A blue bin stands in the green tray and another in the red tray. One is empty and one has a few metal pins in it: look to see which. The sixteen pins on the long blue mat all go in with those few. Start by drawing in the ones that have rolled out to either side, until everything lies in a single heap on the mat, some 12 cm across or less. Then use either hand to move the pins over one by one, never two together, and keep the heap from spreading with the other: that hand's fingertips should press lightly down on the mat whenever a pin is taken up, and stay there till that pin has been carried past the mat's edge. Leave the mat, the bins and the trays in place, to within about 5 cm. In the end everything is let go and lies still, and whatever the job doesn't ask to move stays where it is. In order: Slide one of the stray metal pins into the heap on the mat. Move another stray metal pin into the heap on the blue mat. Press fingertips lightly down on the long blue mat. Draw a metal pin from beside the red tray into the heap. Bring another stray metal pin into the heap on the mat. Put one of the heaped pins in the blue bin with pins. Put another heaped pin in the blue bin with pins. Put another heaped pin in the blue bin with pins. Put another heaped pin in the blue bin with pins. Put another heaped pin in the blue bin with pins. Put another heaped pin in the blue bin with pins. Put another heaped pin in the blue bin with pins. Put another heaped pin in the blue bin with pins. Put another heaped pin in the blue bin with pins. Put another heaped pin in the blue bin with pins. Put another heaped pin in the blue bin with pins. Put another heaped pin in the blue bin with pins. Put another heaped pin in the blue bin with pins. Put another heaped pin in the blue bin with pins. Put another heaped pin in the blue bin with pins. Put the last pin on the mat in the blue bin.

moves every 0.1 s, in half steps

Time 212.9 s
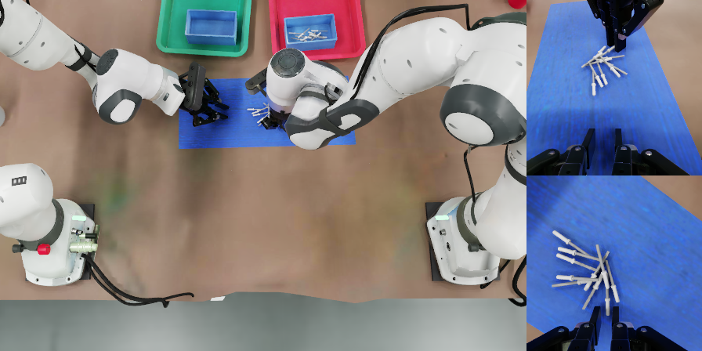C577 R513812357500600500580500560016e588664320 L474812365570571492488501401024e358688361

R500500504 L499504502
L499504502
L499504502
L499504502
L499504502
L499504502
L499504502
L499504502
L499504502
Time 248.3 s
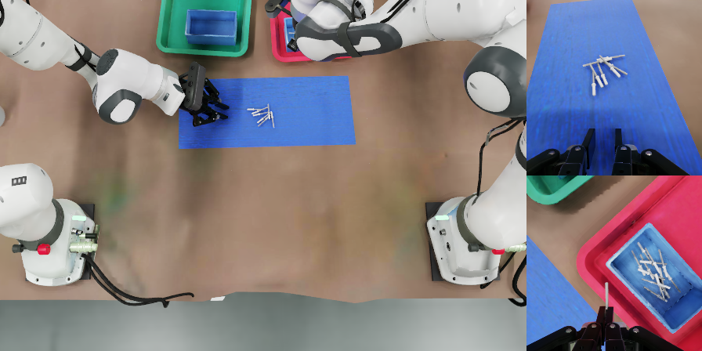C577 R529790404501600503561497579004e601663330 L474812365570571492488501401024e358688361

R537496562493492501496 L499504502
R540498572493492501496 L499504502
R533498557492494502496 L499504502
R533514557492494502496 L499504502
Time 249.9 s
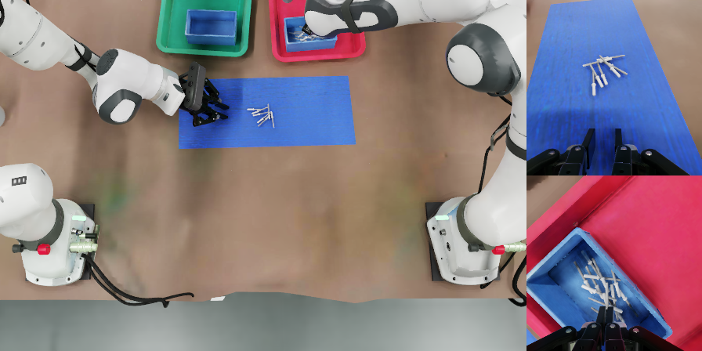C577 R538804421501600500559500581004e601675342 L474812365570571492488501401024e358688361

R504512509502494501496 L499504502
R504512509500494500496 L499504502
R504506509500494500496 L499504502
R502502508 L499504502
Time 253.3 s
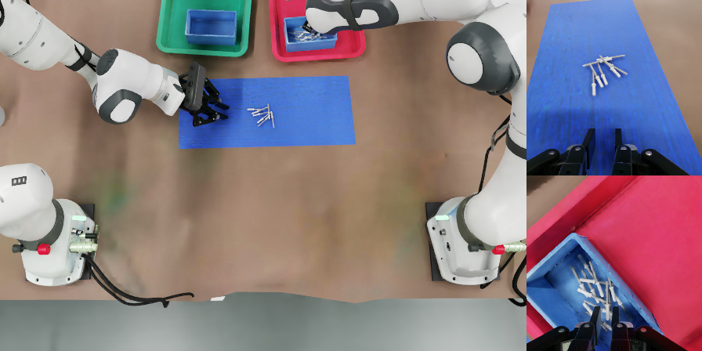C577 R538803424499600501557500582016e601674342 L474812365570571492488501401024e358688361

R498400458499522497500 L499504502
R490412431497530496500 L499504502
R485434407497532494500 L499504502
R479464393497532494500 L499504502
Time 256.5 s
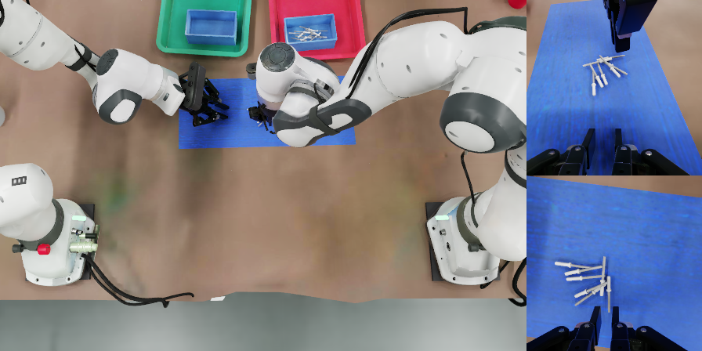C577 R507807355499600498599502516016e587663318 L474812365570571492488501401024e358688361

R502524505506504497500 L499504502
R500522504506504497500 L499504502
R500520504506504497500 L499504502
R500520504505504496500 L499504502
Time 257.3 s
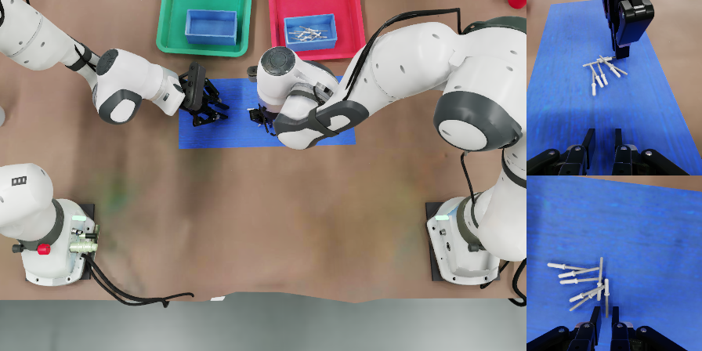C577 R507811355499600498599502516016e586665319 L474812365570571492488501401024e358688361

R499514506505504496500 L499504502
R500512504505504496500 L499504502
R500510504505504496500 L499504502
R499508506505504496500 L499504502
R499508506505504496500 L499504502
R499508506505504496500 L499504502
R499508506505504496500 L499504502
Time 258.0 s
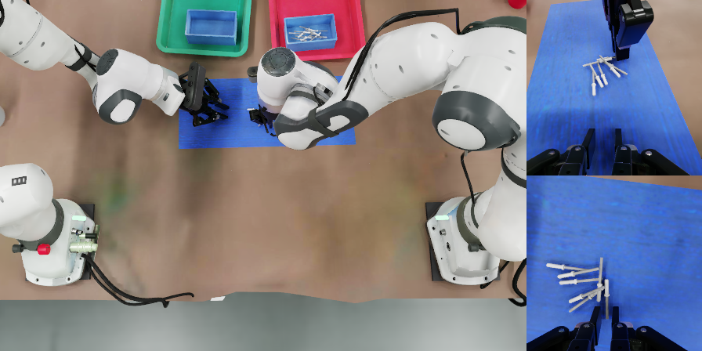C577 R507811355499600498599502516016e585665319 L474812365570571492488501401024e358688361

R499508506505504496500 L499504502
R500506504504502497500 L499504502
R498506504 L499504502
L499504502
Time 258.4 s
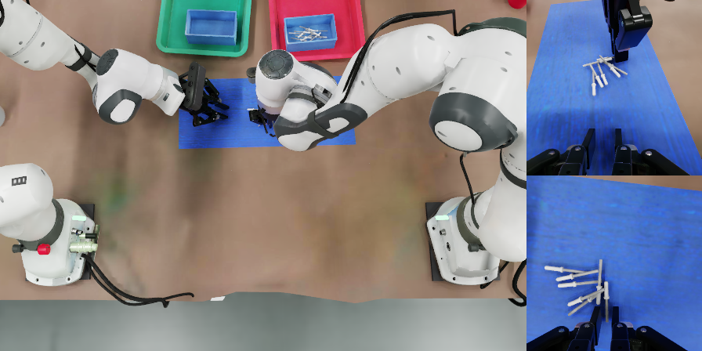C577 R507812356500600499599500515016e584666319 L474812365570571492488501401024e358688361

L499504502
L499504502
L499504502
L499504502
L499504502
L499504502
R501502498 L499504502
R501506498 L499504502
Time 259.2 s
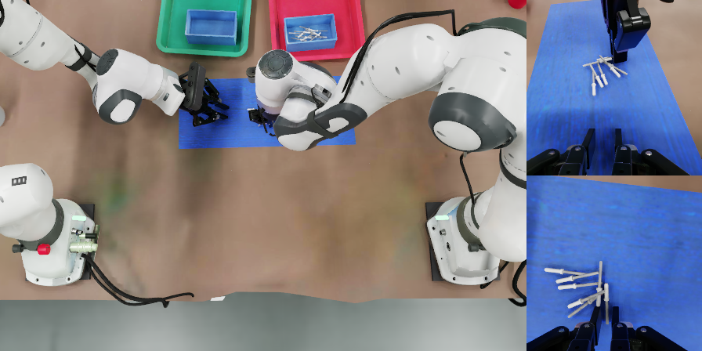C577 R507812356500600500599500515016e584666319 L474812365570571492488501401024e358688361

R501506498501500498484 L499504502
R500504500500500500484 L499504502
R498504499500500500487 L499504502
R496504498 L499504502
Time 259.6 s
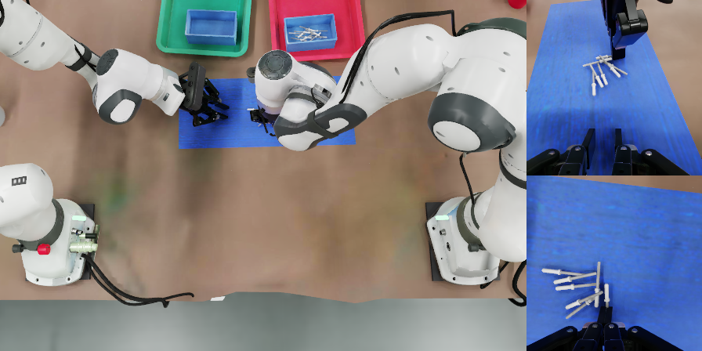C577 R507813356501600500599499515002e584666319 L474812365570571492488501401024e358688361

R496504498 L499504502
R496504498 L499504502
R496504498 L499504502
R496504498 L499504502
R496504498 L499504502
R496504498 L499504502
R502490496 L499504502
R507476492 L499504502
R507458492 L499504502
R509442491 L499504502
R512428491 L499504502
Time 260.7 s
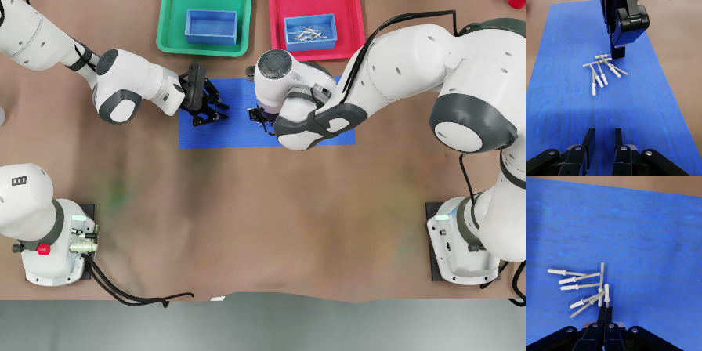C577 R506810357500600501599500515002e585665318 L474812365570571492488501401024e358688361

R518420487 L499504502
R522418485 L499504502
R526418482 L499504502
R529428480 L499504502
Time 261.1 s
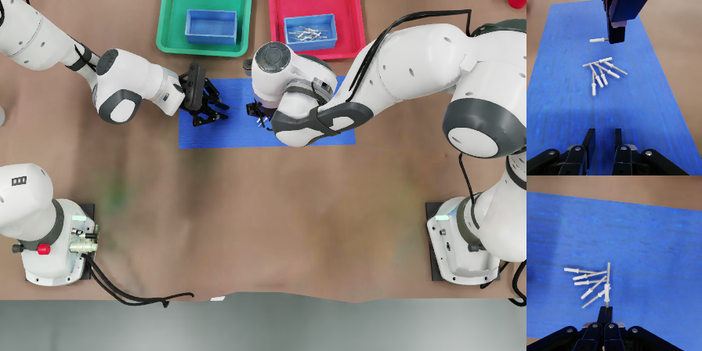C577 R505802357500600502599500514002e588662316 L474812365570571492488501401024e358688361

R531438481 L499504502
R530460482 L499504502
R527478485 L499504502
R523492488 L499504502
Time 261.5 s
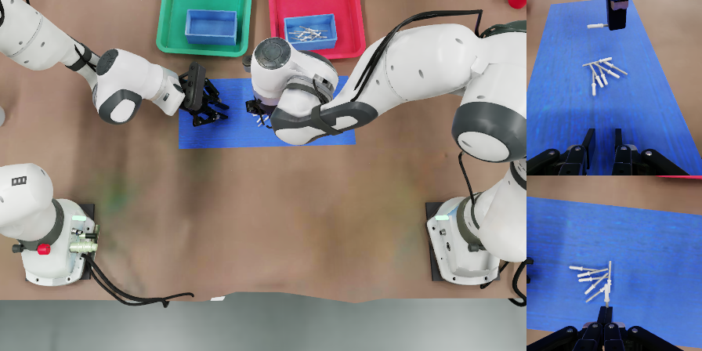C577 R505798357500600503599500514002e589660314 L474812365570571492488501401024e358688361

R520500488494498499498 L499504502
R515504490 L499504502
R514504492 L499504502
R513502493 L499504502
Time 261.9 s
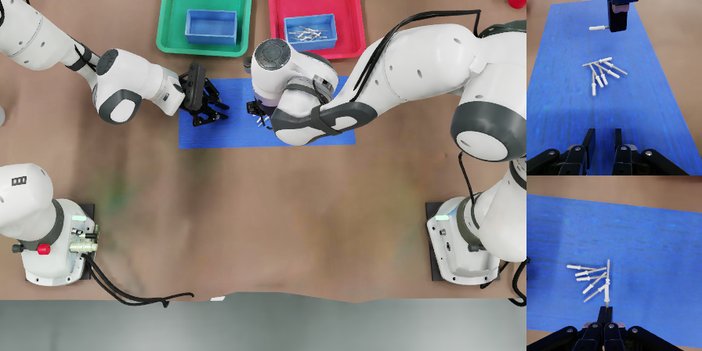C577 R506799357500600502599499514002e589660314 L474812365570571492488501401024e358688361

R510498494 L499504502
R509494496 L499504502
R509492496 L499504502
R509492496 L499504502
R509492496 L499504502
R509492496 L499504502
R509492496 L499504502
R509492496 L499504502
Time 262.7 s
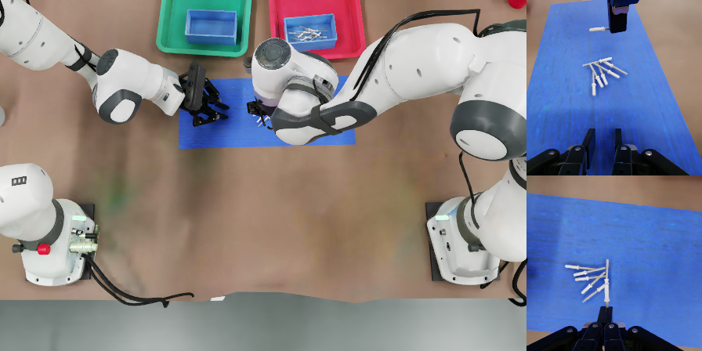C577 R506799357500600501599500514002e589660315 L474812365570571492488501401024e358688361

R507494495 L499504502
R507494495 L499504502
R508494493 L499504502
R507494492 L499504502
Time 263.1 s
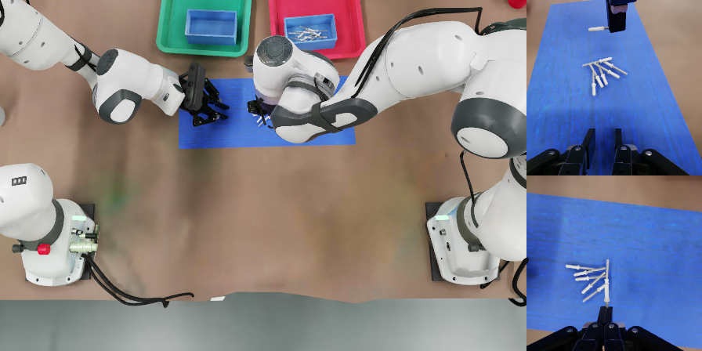C577 R506799357500600500599500514002e590660315 L474812365570571492488501401024e358688361

R508494493 L499504502
R508494493 L499504502
R507494495 L499504502
R508494493 L499504502
R510484499501490498498 L499504502
R511472504501480498498 L499504502
R522466530501472498498 L499504502
R533462557501468498498 L499504502
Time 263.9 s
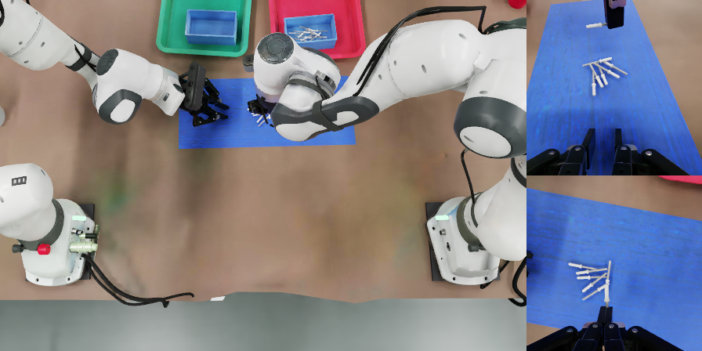C577 R507797359499600500597501524002e591659315 L474812365570571492488501401024e358688361

R533468557501474498498 L499504502
R534474567499476497498 L499504502
R532480570499476497498 L499504502
R530482574498476499498 L499504502
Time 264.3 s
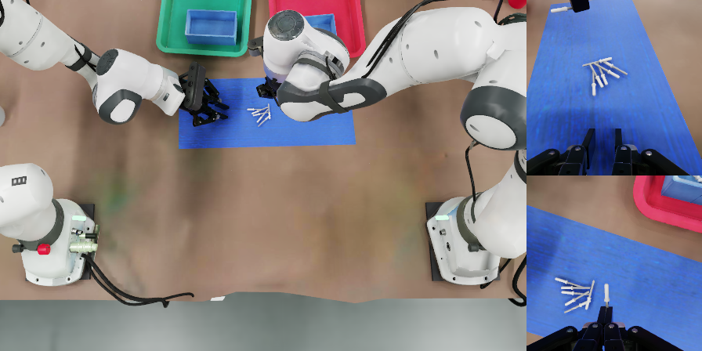C577 R513794370500600501594500535002e594659318 L474812365570571492488501401024e358688361

R529484580498476499498 L499504502
R529488584498476499498 L499504502
R525490583498476499498 L499504502
R524494584498474499498 L499504502
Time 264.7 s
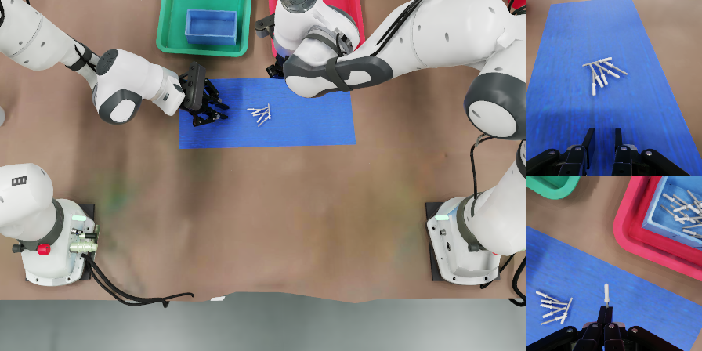C577 R518791382500600501589500546002e597659321 L474812365570571492488501401024e358688361

R523496586498474499498 L499504502
R520498584498474499498 L499504502
R521498587498474499498 L499504502
R521498590498474499498 L499504502
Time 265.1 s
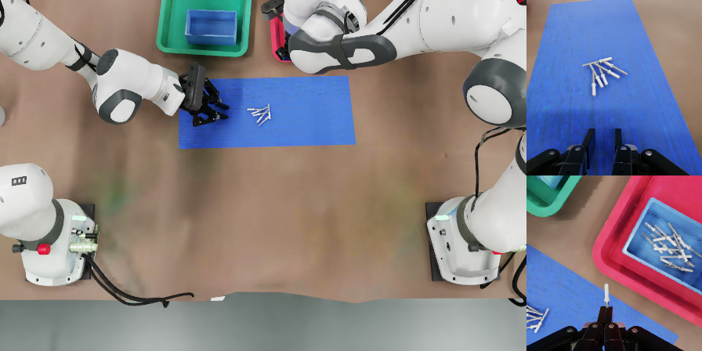C577 R524790395499600501582500557002e599661326 L474812365570571492488501401024e358688361

R520500589498476499498 L499504502
R520502591499474497498 L499504502
R521506594499474497498 L499504502
R520510591499474497498 L499504502
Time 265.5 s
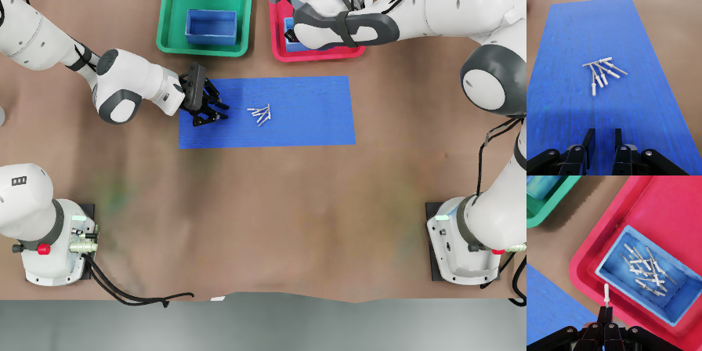C577 R528789408499600500575501566002e600664331 L474812365570571492488501401024e358688361

R520530589499474497498 L499504502
R519546581499474497498 L499504502
R515556572500474496498 L499504502
R507546554500480496498 L499504502
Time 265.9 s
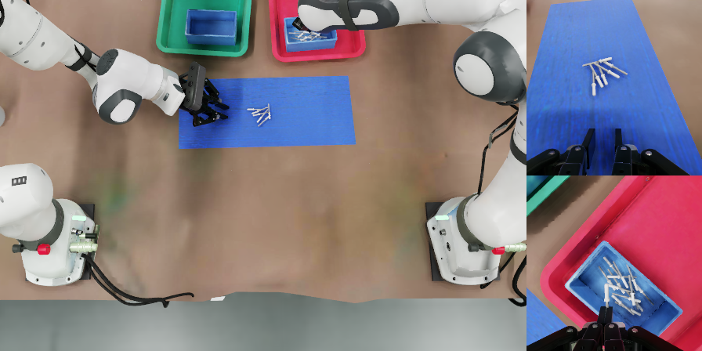C577 R532794418498600499567502574002e601670337 L474812365570571492488501401024e358688361

R499546536502484496498 L499504502
R495542522502488496498 L499504502
R492540514502490496498 L499504502
R493538512504490497498 L499504502
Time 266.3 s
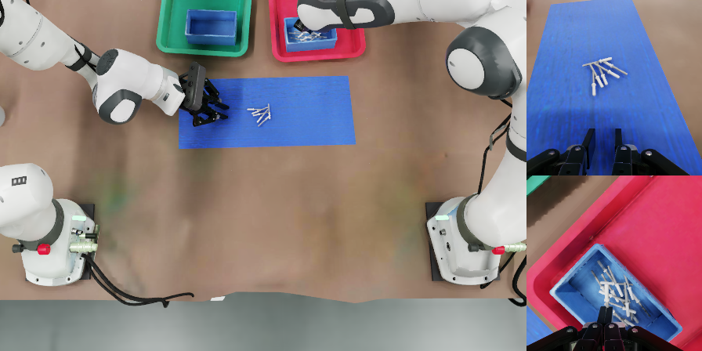C577 R533799420499600498563502578002e600674341 L474812365570571492488501401024e358688361

R494534515504492497498 L499504502
R493530517505492498498 L499504502
R493522517505494498498 L499504502
R493520517505494498498 L499504502
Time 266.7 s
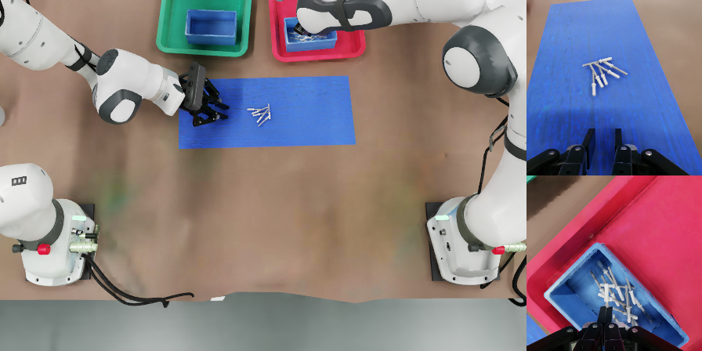C577 R533803420499600497561503579002e599676342 L474812365570571492488501401024e358688361

R493520517505496498498 L499504502
R493524517507496499498 L499504502
R493522517507498499498 L499504502
R496518516506498497498 L499504502
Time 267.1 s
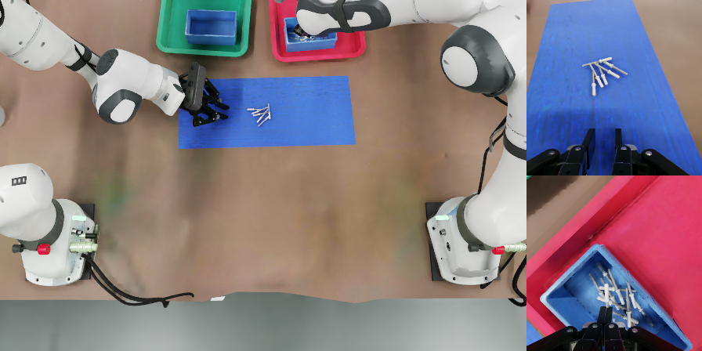C577 R533805420499600497561503579002e599677343 L474812365570571492488501401024e358688361

R496512516506498497498 L499504502
R496508516506498497498 L499504502
R496506516506498497498 L499504502
R496508516505498498498 L499504502
R497508514505498498498 L499504502
R497508514505498498498 L499504502
R497508514505498498498 L499504502
R497508514505498498498 L499504502
R497508514505498498498 L499504502
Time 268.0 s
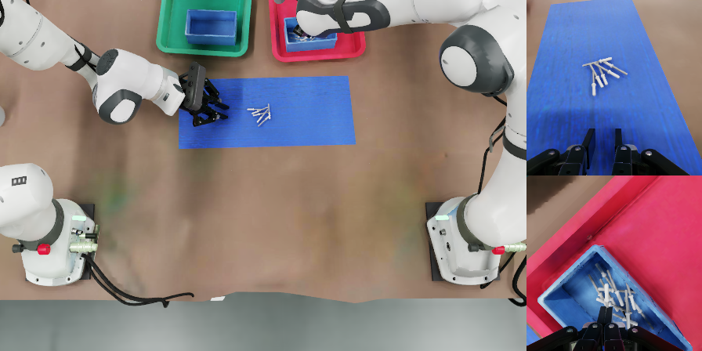C577 R532805420499600498560502580002e599677343 L474812365570571492488501401024e358688361

R495508513 L499504502
R497506510 L499504502
R497502505 L499504502
R498500504 L499504502
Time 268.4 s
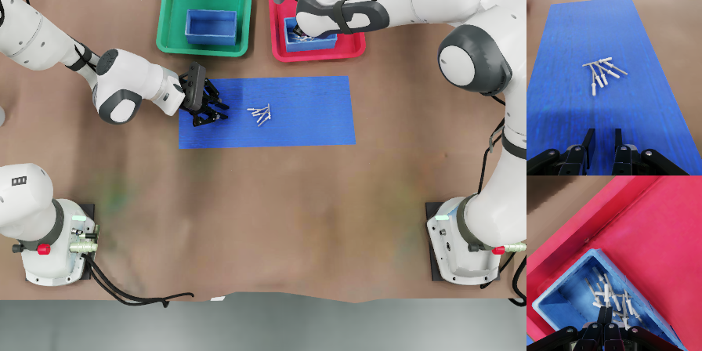C577 R532806421499600499559501580002e599678344 L474812365570571492488501401024e358688361

L499504502
L499504502
R499500502501502498514 L499504502
R499500502501502498514 L499504502
R499500502501502498512 L499504502
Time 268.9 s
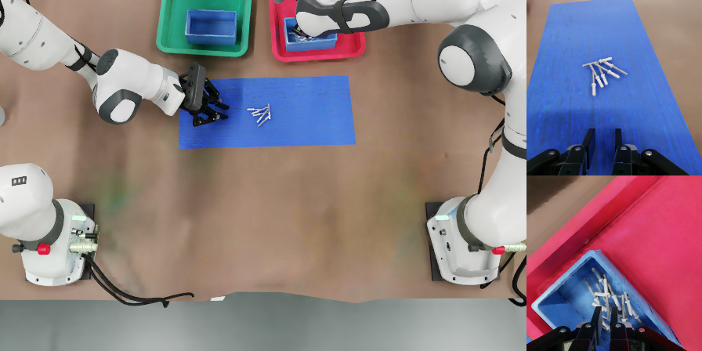C577 R532806422499600499559501581015e598678344 L474812365570571492488501401024e358688361

L499504502
L499504502
L499504502
L499504502
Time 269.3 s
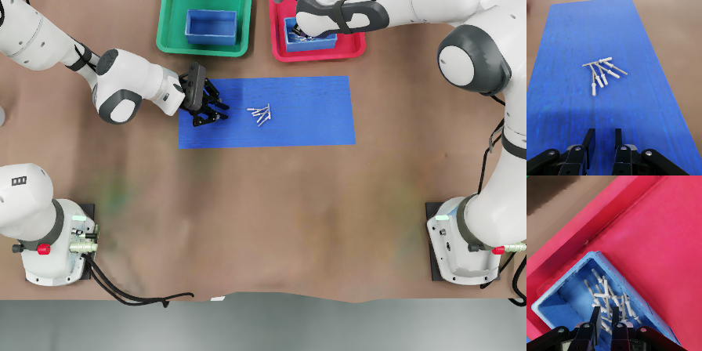C577 R532806422499600500559501580016e598678344 L474812365570571492488501401024e358688361

L499504502
L499504502
L499504502
L499504502
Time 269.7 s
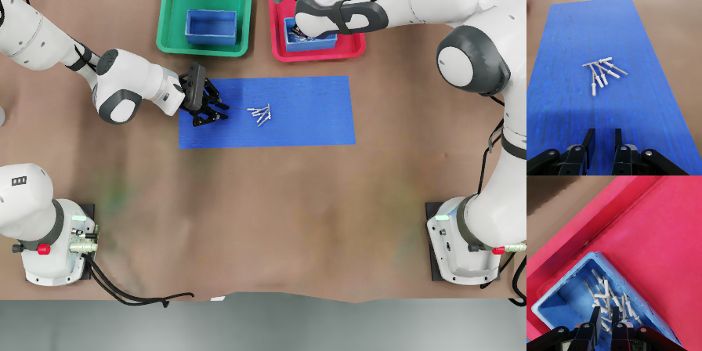C577 R532806422500600500560500580016e598678344 L474812365570571492488501401024e358688361

R502484496 L499504502
R502470496 L499504502
R504436493500510500500 L499504502
R506404485498520499500 L499504502
R495398459498530499500 L499504502
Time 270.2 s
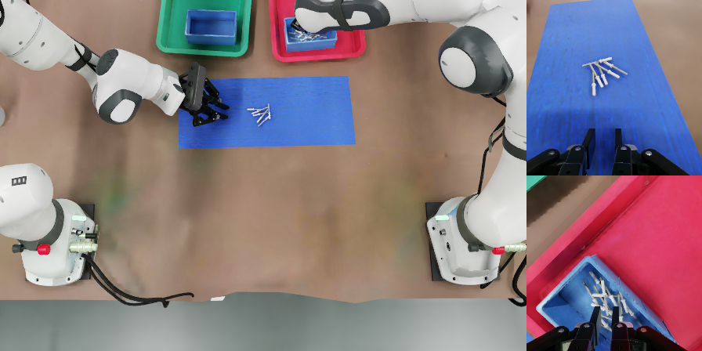C577 R532800423500600501564499577016e598676342 L474812365570571492488501401024e358688361

R483404431497534501500 L499504502
R473424412497532501500 L499504502
R471456395496532500500 L499504502
R472480386496532500500 L499504502
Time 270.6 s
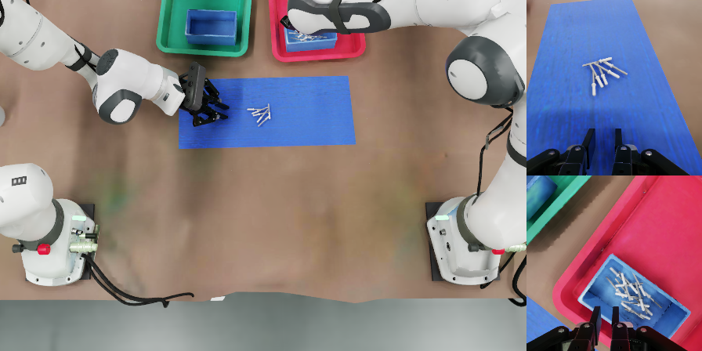C577 R525790415500600502576498565016e597670336 L474812365570571492488501401024e358688361

R473494384495534502500 L499504502
R487498413495526502500 L499504502
R485500419496526503500 L499504502
R483502420498528504500 L499504502
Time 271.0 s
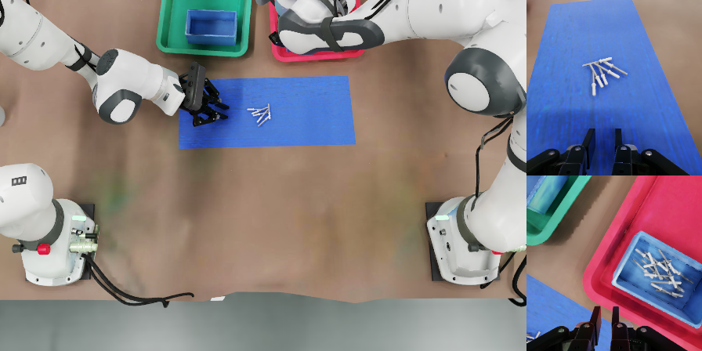C577 R520791404502600501584498554016e595667331 L474812365570571492488501401024e358688361

R472506409500530504500 L499504502
R481502423500524504500 L499504502
R479502418498524504500 L499504502
R479500418498528504500 L499504502
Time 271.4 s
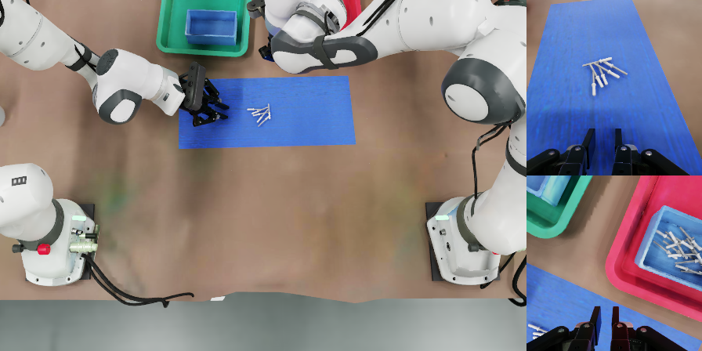C577 R514793394502600501590498544016e592666328 L474812365570571492488501401024e358688361

R474502410498532504500 L499504502
R483500427498524504500 L499504502
R481506423499524502500 L499504502
R480510420498528504500 L499504502
